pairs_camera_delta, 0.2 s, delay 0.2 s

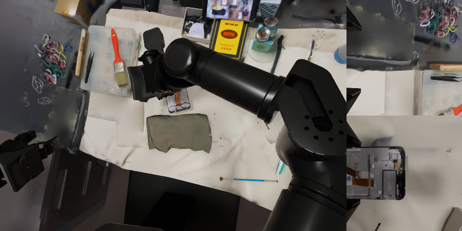R 4 -95 696, 23 2 97, 95 -23 -22, 73. L -410 66 693, 28 -44 85, 96 16 -23, 83. Camera 721, -23 -1 -97

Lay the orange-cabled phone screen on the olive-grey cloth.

R: position x=+18 y=+47 z=-8 rotation rx=+1.0 ry=-0.3 rz=+3.1 grip=-12 | L: rotation rx=+0.0 ry=+0.0 rz=+0.0 grip=-1
